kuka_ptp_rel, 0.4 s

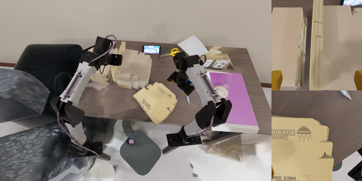R joints 7 88 88 -89 5 60, 260 -292 203, 4 -8 -100, -79 -61 2, 94. L joints -28 109 119 -55 -7 -7, 456 88 298, 68 -22 -70, -31 -95 0, 79. Camera -140 -4 922, 49 -3 -87, -10 -99 -2

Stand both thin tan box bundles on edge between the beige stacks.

L: PTP_REL {A1 0.00, A2 -0.16, A3 0.00, A4 0.15, A5 0.00, A6 0.00}
L: GRIP(80.2)
